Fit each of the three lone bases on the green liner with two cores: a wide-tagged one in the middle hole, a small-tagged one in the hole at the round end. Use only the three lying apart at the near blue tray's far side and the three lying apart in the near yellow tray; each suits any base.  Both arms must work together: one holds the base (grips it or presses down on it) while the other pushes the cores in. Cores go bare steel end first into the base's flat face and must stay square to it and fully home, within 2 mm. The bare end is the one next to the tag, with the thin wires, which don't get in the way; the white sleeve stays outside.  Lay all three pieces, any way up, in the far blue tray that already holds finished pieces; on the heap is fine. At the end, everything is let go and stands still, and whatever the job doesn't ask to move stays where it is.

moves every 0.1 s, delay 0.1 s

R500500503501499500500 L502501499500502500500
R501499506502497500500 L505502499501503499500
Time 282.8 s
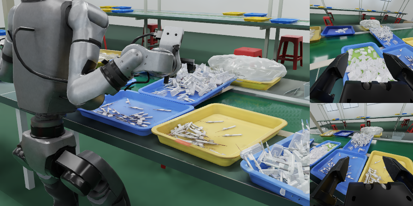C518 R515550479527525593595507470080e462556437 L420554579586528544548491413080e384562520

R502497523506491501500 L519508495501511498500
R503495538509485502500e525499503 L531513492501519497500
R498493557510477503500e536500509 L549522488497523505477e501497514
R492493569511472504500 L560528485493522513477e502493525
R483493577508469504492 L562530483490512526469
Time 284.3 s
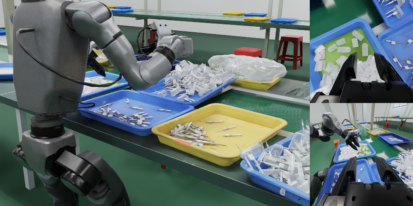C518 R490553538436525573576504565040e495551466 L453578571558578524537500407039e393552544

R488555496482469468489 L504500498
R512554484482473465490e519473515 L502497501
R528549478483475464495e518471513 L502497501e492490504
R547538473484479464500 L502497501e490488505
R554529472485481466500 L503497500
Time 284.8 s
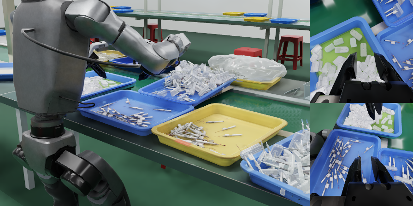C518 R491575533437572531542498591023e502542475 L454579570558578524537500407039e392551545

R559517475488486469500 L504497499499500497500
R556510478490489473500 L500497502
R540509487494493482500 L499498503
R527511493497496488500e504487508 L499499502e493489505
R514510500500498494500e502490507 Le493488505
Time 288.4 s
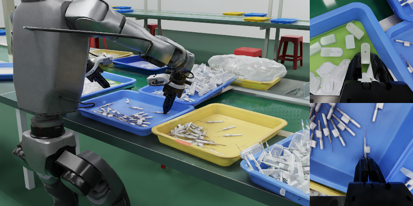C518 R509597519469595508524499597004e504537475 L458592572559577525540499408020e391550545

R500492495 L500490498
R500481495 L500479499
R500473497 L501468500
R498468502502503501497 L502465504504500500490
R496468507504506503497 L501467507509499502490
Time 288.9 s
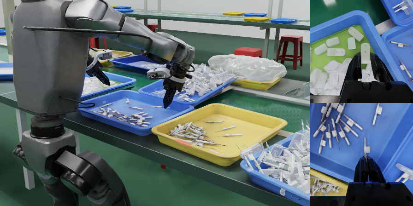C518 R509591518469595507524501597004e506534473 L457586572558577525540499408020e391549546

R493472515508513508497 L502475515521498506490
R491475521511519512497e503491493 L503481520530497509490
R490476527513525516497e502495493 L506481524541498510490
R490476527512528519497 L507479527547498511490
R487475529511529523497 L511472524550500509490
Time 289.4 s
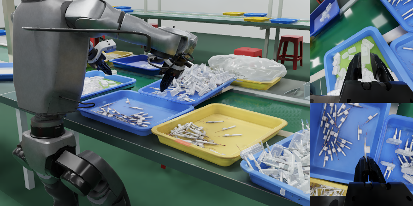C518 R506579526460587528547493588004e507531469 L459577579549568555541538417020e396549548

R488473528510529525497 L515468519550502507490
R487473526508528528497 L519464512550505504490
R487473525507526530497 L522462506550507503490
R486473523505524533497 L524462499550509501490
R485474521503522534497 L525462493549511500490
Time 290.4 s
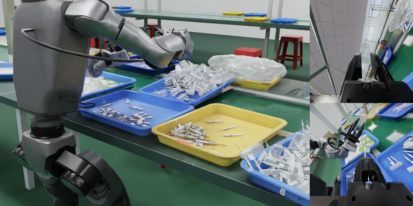C518 R490558546434529570570559541004e504539474 L478549577566458562535590524020e408547551

R480480512497499525497e492508519 L517482469533517495490
R483485516498498515497 L511488479522512496490
R487490519499499507497 L506491487514507497490
R489495517 L503494494506503498490e499503498
R492498514 L502495497504502499490e498503498
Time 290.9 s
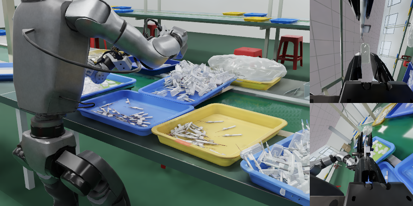C518 R483552552429515568554573541004e501540481 L482545569572440536545579542020e412547551

R495499507 L501495500
R497499503 L501495501
L500496501
R498500500 L500496501
R498500500 L500497501
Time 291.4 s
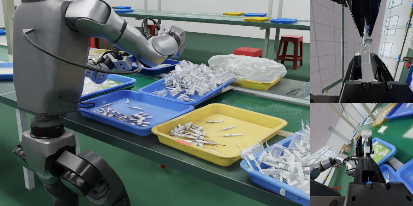C518 R482551555429515569554574540004e500540484 L483544568572439534546578543020e411548551

R498500500 L501498501
R498500500 L501498501
L501498500
L500498499
hold
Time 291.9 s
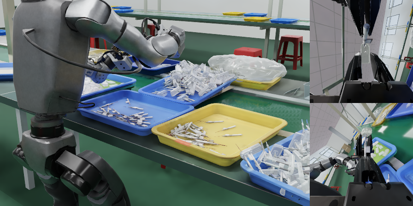C518 R482552555429515568554574540004e500540484 L483544569572439533546577544020e411548551

hold
hold
hold
R499500503
R498501506500499499497
R498501508
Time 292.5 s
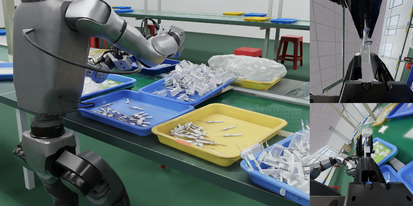C518 R481551556428515568554574541004e500540484 L483544568572439533546577544020e411548551

R499502507500499499497
R500500505
R501499505
R502498505
R502498505
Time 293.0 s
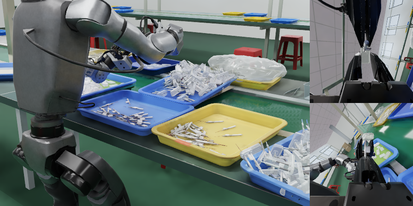C518 R480550558427515567554573543004e500538488 L483544568572439533546577544020e411548551

R502497505
R502496505
R502495506
R503496508
R503496506
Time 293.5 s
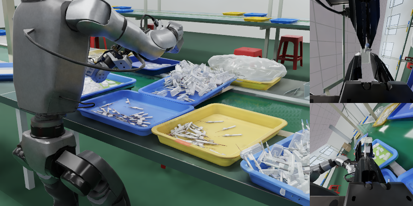C518 R481549560427516566554573542004e499536490 L482543569571438533546577545020e411548551

R503497504 L501502498
R502499501 L501502499
R502499501 L501502499
R502499501 L501501499
R501498501
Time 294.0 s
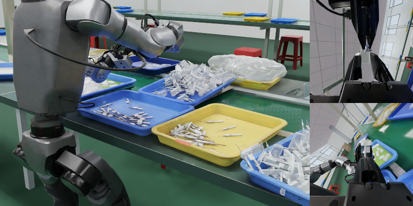C518 R481549561427516567553574541004e499535491 L483543569571438533546577545020e411548551

R501498501
R501498501
R501498501
R501498501
R501498501
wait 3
R500500500501501500514
R500500499501501500510
R499500498501500500506
R499504497 L498499503
R502504493 L498499503
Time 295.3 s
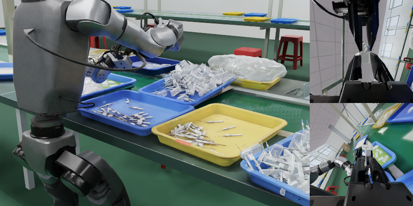C518 R482548562428515568556571543013e500535491 L483544568572439533546577543020e412548551

R506504488 L499499502
R512504481 L499500502
R516505475497500502500
R522509472494503501500 L500501502498499501490
R525511471492506500500 L502502503497498502490
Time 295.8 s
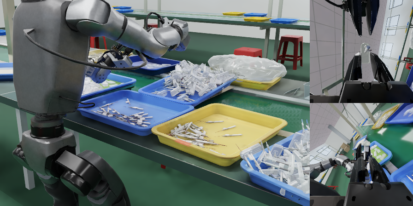C518 R488547557429516569557570542013e502535486 L483544568572439533546577543020e411548551

R534519470487513497500 L507509507488495508490
R541527470483520494500 L511515511480492514490
R549532464479525491500 L515524512469491520490
R552534459477527490500 L517529512462490523490e507499500
R553534453475527489504 L516534507457491524490e511499500
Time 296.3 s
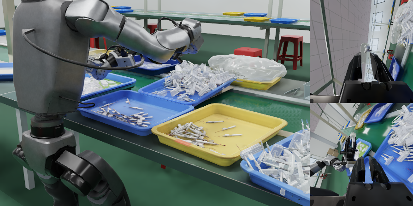C518 R506556544453538580573568510013e506535473 L487551572577465553526594523020e412547551

R552534449475526490500 L515534501455493523490
R551534444474526490506 L512535492454496523490
R550534440474525489505 L512534485453498521490
R547533435473524490505 L511531475452502519490
R546531431473524490500 L511527470451504518490
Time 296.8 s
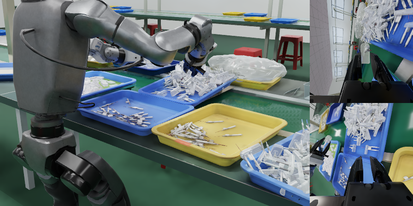C518 R530568523494570571578547459019e506534462 L493566570573534560493590458020e419544552

R543530427472524490500 L511521464452506515490
R542530423471524490500 L511516459452508513490
R536527427472521491500 L511508453452511510490
R530525432475519493500 L512501451452513508490
R518526448481513496500 L512492448453515505490
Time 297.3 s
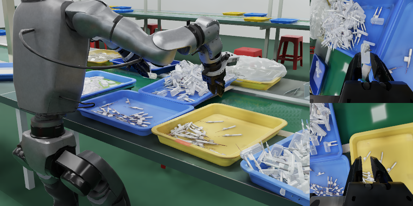C518 R548577498526588539564515425020e505533456 L496575553564576510470537412020e425539553

R511527462486509498500 L512486448454517503490
R503525475491504500500 L510481455460516500490
R498525481493502502500 L508479462466515499490e512500494
R496519484495501502500 L505483476478510498490
R496514486495501502500 L505487486487506498490
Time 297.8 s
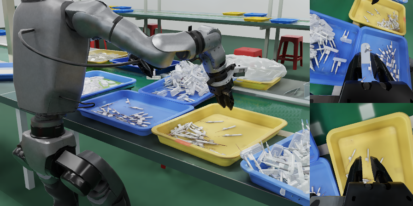C518 R553584490533590528558504418020e505534455 L500570534556568452450482415020e429537552

R495511486495501502500 L502493496495502499490
R495510487495501503500 L502495497497501499490
R495509487495501503500 L502495498
R495509486495501503500 L502495498
R496507489496501502500 L501496498
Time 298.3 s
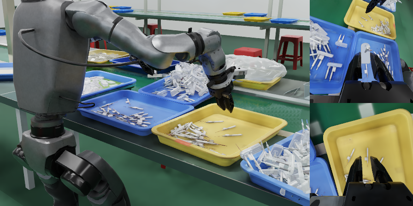C518 R552585488533591526557503418020e504535455 L500569532555564446448476418020e431538551

R498505492497501501500 L501496498
R500502496 L501497498
R500501498 L501497498
L501498498
L501498499
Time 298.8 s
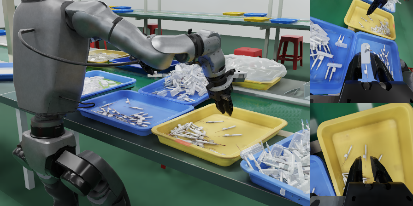C518 R551587486532592524557501418020e504535455 L501568532555563446448475418020e431538551

hold
hold
hold
hold
R505504503
R512508505
